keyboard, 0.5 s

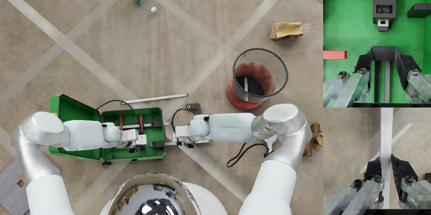R 110 1396 269, -16 99 -1, -8 0 100, 14. L -88 1395 254, 40 91 3, 8 0 -100, 28. Camera 1425, 0 95 30, 100 0 0

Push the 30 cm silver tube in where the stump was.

R> a1 r1 z11 L> x13
